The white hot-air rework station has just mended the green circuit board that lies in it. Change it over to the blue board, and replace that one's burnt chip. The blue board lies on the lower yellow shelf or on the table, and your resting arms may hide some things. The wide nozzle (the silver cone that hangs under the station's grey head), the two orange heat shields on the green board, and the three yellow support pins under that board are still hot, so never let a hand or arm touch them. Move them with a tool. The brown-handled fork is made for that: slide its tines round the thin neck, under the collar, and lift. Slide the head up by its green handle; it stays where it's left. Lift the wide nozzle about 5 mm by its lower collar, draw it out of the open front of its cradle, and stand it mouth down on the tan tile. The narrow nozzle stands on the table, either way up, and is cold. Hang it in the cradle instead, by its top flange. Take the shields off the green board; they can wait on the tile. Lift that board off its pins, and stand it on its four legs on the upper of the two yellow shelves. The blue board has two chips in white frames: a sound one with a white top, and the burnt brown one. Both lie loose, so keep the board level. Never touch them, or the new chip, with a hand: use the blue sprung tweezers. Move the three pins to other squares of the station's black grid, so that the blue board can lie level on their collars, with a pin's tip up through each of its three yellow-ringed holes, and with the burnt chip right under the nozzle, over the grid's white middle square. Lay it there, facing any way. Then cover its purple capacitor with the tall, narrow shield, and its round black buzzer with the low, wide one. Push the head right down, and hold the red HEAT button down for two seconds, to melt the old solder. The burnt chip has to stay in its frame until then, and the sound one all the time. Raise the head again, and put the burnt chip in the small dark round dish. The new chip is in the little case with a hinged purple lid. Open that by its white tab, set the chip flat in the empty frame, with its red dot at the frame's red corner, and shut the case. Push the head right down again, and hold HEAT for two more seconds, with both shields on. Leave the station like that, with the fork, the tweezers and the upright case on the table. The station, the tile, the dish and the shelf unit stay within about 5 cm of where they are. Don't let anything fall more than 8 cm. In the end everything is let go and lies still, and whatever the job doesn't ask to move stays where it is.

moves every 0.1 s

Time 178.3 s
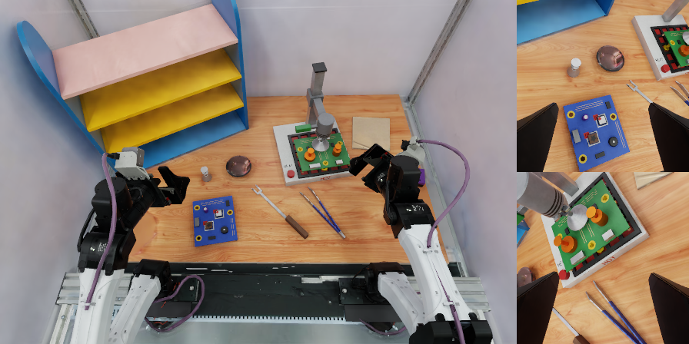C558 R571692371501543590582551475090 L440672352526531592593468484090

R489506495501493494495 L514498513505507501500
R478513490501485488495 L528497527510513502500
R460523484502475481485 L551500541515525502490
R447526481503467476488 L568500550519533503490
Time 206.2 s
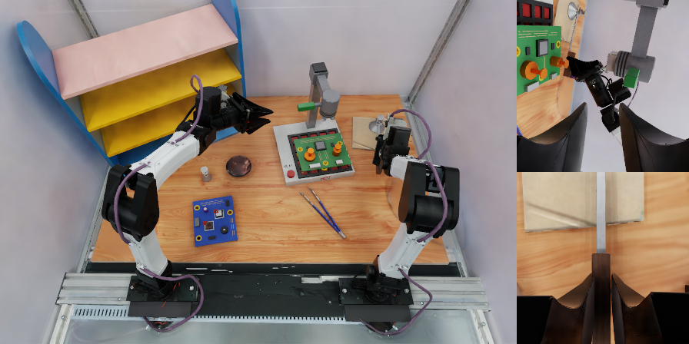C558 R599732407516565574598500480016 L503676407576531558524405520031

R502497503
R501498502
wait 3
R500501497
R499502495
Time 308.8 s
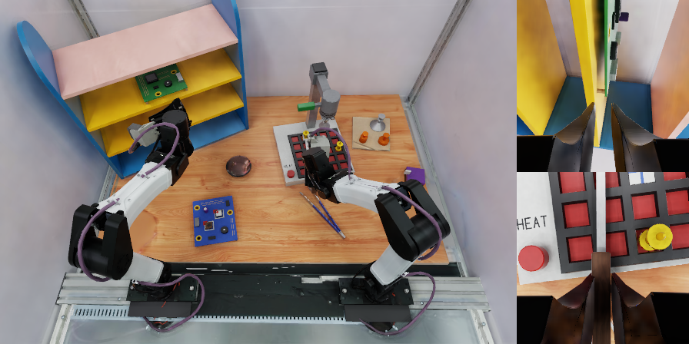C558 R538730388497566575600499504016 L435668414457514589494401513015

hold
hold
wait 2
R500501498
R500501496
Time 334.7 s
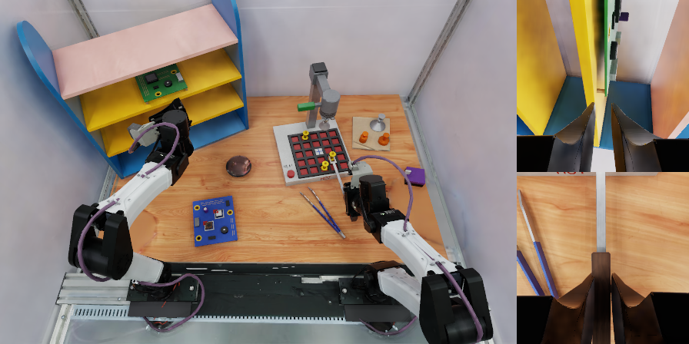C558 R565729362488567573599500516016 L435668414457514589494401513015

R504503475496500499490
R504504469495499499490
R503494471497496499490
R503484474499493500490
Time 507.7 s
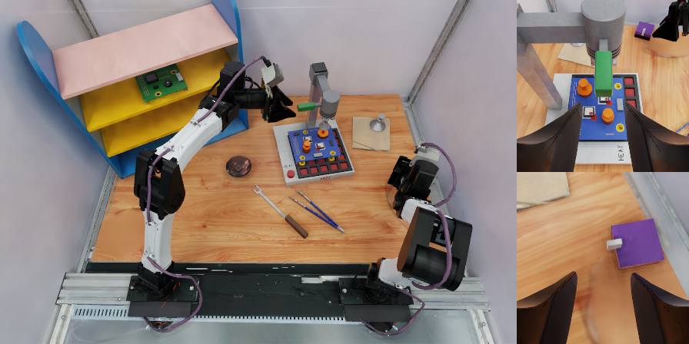C558 R613723382534545582592501461054 L521671409597518516516499401042

hold
L507501501
L514503503
L520504504
L525508503
L523509502
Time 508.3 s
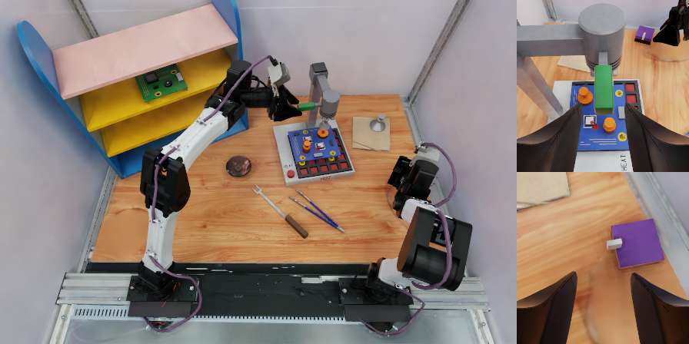C558 R613723382534545582592501461054 L527671410598517514515501401042

L519506502
L511504502499499500460
L505503502498498500460
L502504501498499501471
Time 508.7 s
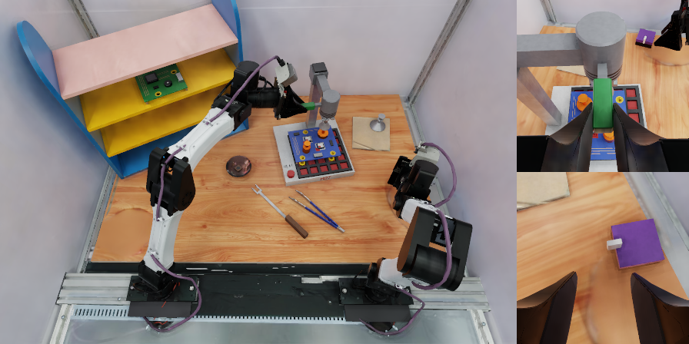C558 R613723382534545582592501461054 L531671410598516515515501401018

L501504501498499501483
L501507499501499499483
L500510498505499497483
L501535500503499498490
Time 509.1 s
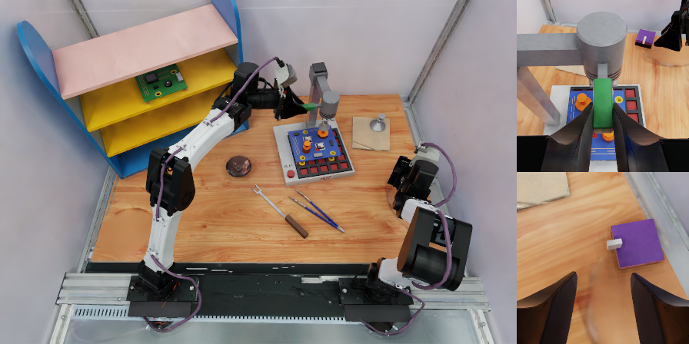C558 R613723382534545582592501461054 L531674410598516515515500401018

L502556502501500500490
L502557501
L501555500500500501490
L501551500
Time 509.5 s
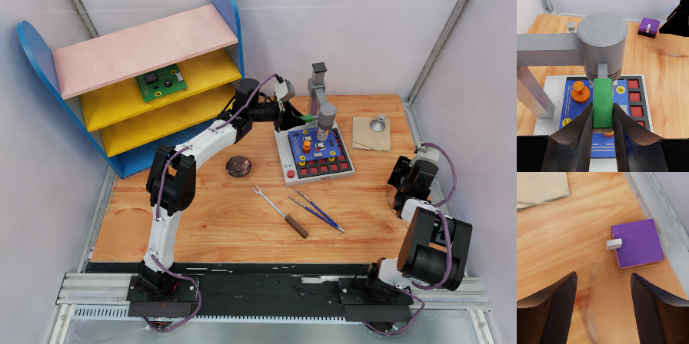C558 R613723382534545582592501461054 L531687410598515515516500401018

L500546499499500502490
L500539499
L500537498
L500537498
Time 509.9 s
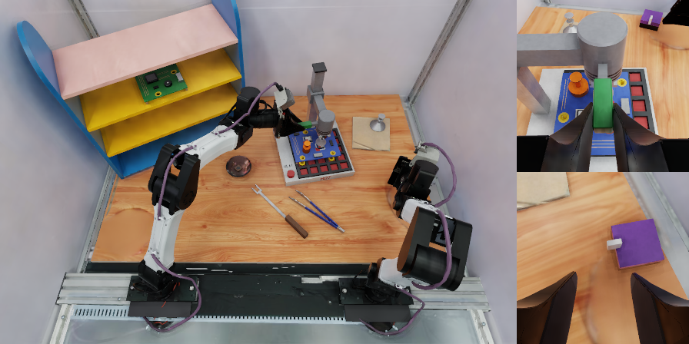C558 R613723382534545582592501461054 L531693410598515515516500401018

L500538498
L499537498498500503490
L499536497497500503490
L500526499498500503490
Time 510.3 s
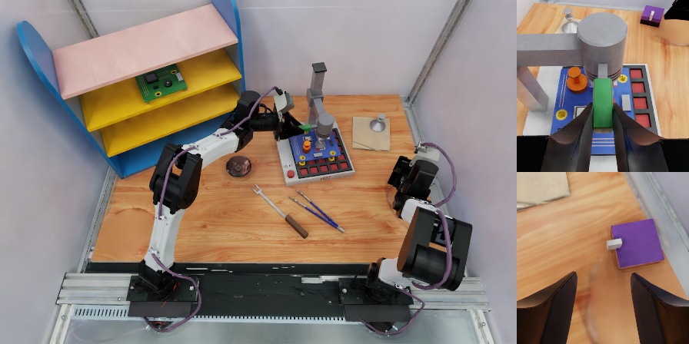C558 R613723382534545582592501461054 L531696410598515515516500401018

L501520500499500502490
L501520500
L501521501
L501521500
L501521500
L501520500
L501521500
L501521500
L501521500
L501521500
L501520500
L501521500
L501521501
L501521500
L501520500
L501520500
L500500500500500500490
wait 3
L500501500500500500525
L500501500500500500525
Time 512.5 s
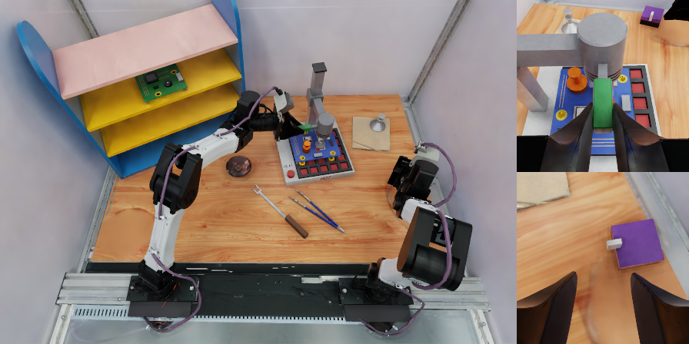C558 R613723382534545582592501461054 L531697410598515515516500401029

L484499496500500502523
L468495492500501503500
L456494486498500507500
L448488483497500510500
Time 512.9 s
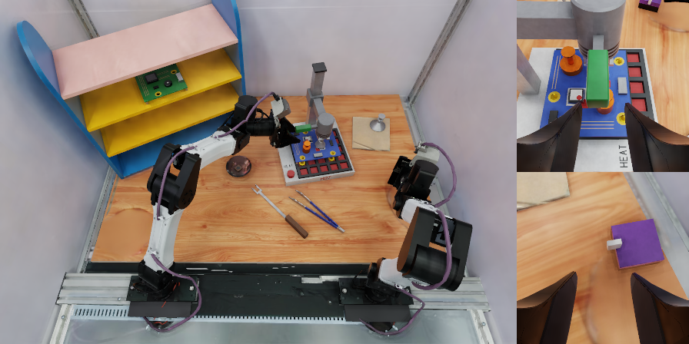C558 R613723382534545582592501461054 L525702408597521515516496401042

L452470485500498512485
L461462484502498515485
L476475474500500520480
L487489470499500525491
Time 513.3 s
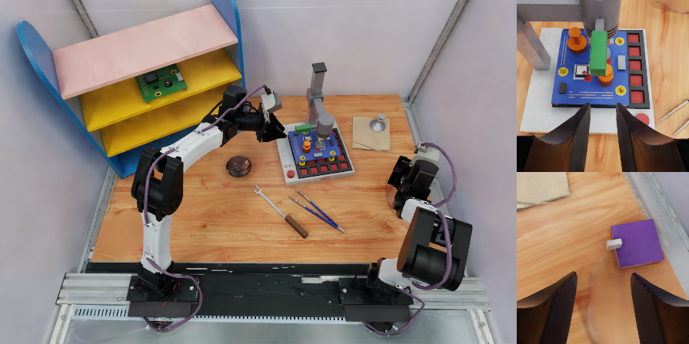C558 R613723382534545582592501461054 L516695406593533518519500402022

L494518468495500531488
L498543465491500537494
L499549466490500538492
L495555471488498539495
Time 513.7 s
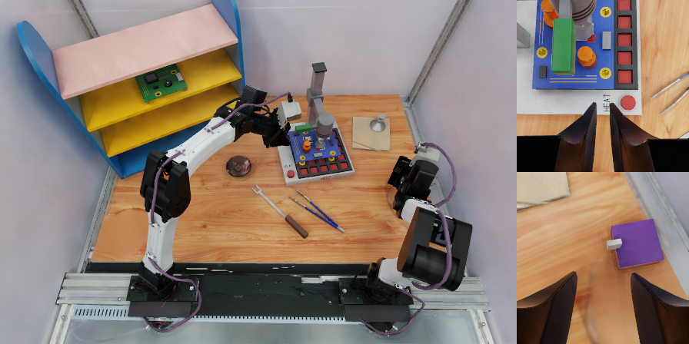C558 R613723382534545582592501461054 L520701399580559515517501402011

L492553473489497537495
L492542475492497535500
L496533480496499528493
L500528485498500522495
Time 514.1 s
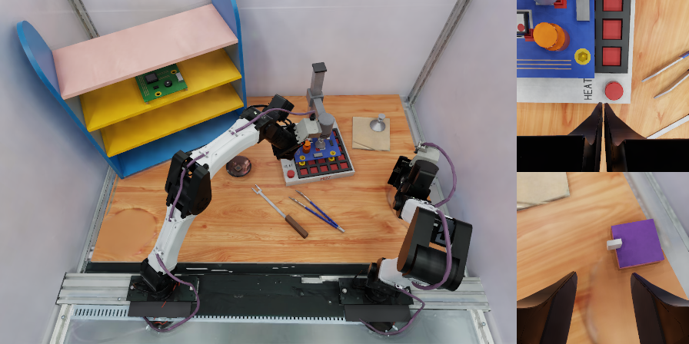C558 R613723382534545582592501461054 L523714393559580511518500402001

L498535488498500516500
L495542491497500512500
L493530494497500507500
L493517496498500504500
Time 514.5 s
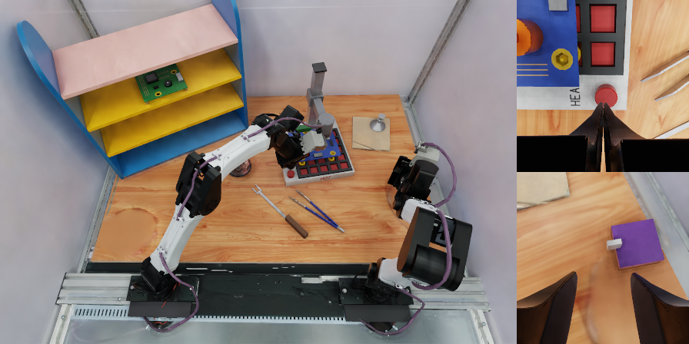C558 R613723382534545582592501461054 L524724391550586509518500402000

L496506498
L497500498
L497500497
L496501497
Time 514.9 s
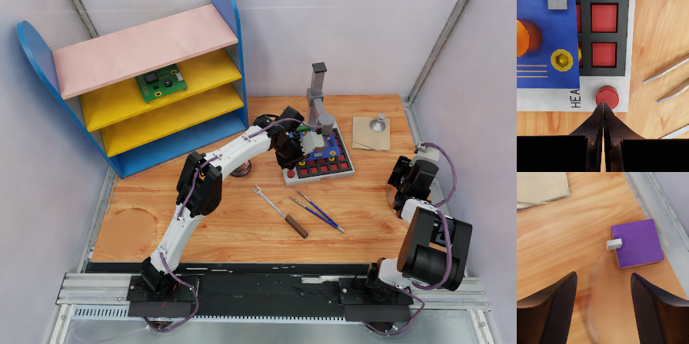C558 R613723382534545582592501461054 L524725391550586509518500402000

L496501496
L496500497
L498497498
L499494499
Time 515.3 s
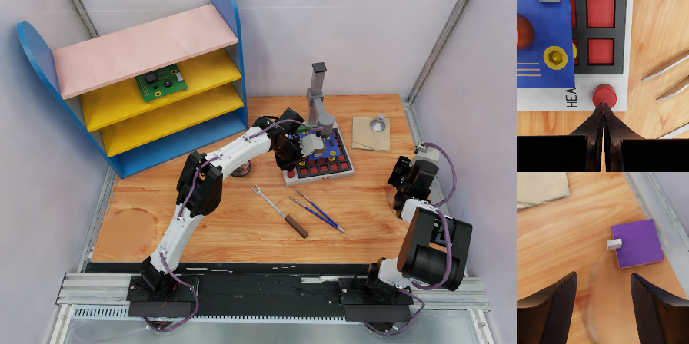C558 R613723382534545582592501461054 L523727390549587508517500402000

L499494500
L499494500
L500494500
L500494500
L500494500
L500486500502500498500
L501479501503500497500
L502482502504500496500
L504490503504501496500
L504503503503500498500
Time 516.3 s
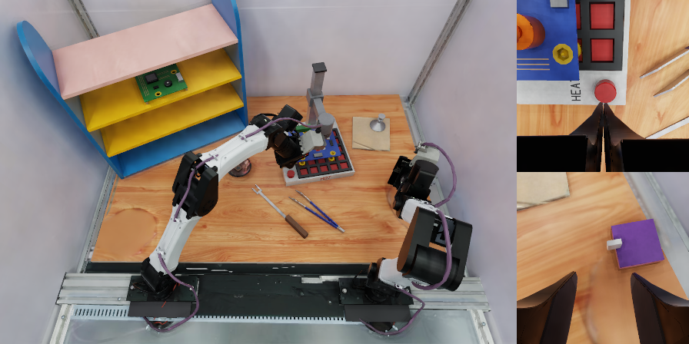C558 R613723382534545582592501461054 L523722390551585511517502401000

L504512503
L503525502500500500500
L502535501498500502500
L502531501
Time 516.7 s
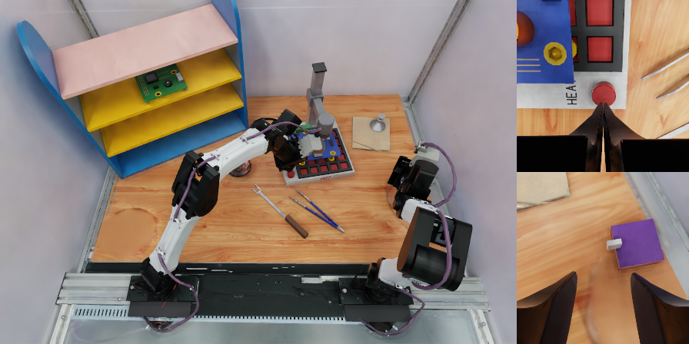C558 R613723382534545582592501461054 L522726390551586510517502401000

L503527501498500502500
L502525501
L502524500498500502500
L502523500498500502500
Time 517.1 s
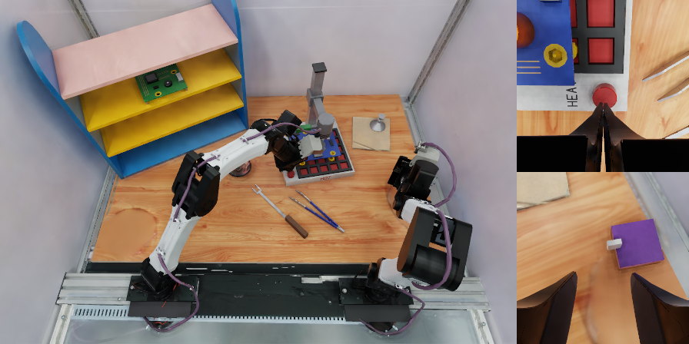C558 R613723382534545582592501461054 L523727390551585511517502401000

L502524500498500502500
L502523500497500502500
L502523500497500502500
L501521499497500502500
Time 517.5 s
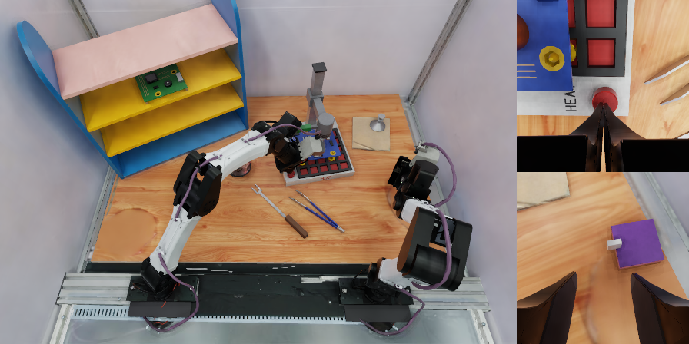C558 R613723382534545582592501461054 L523730390550586510517501401000

L501513499
L501506499
L501506499
L501506499
L501506499
L501506500
L501506500
L501506499
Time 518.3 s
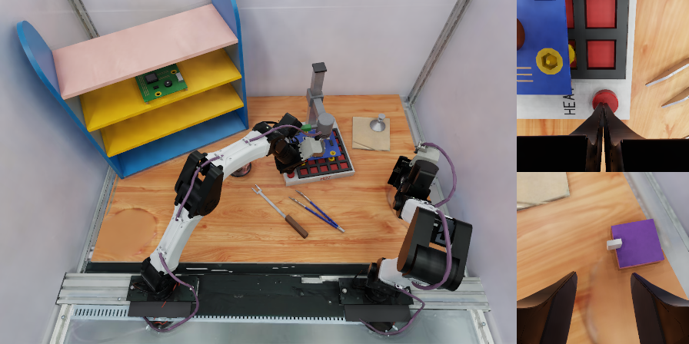C558 R613723382534545582592501461054 L523731390550586510517501401000

L500506499
L500506499
L500506499
L500506499
L500506499
L500506499
L500506499
L500506499
L500506499
L500506499
L500506499
L500506499
L500506499
L500506499
L500506499
L500506499
L500506499
L500506499
L500506499
L500506499
L500506499
L500506499
L500506499
L500506499
L499482498500500500500
L498459497
L493447499500500498500
L487437500501500497500
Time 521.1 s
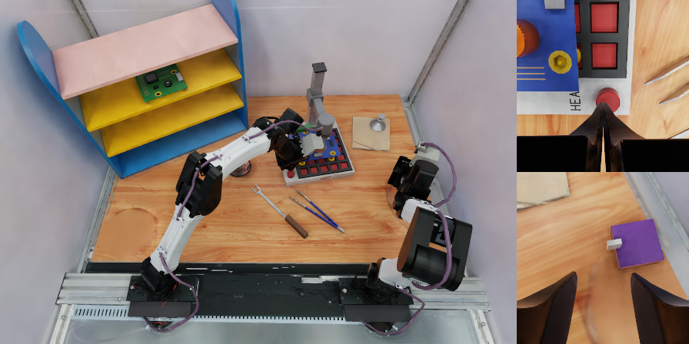C558 R613723382534545582592501461054 L524726391550586510517502401000

L476450497501501497519
L468458493501502498519
L456457493502501497537
L449452494503501496522
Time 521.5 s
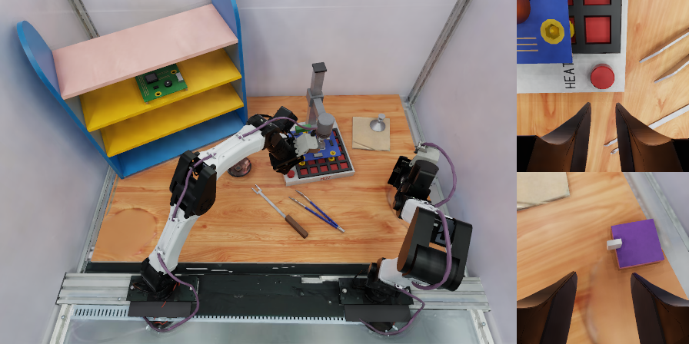C558 R613723382534545582592501461054 L516724389547588506516499401031

L450450494504500495531
L455451495505501494517
L466457495505501494517
L476463496504500494506
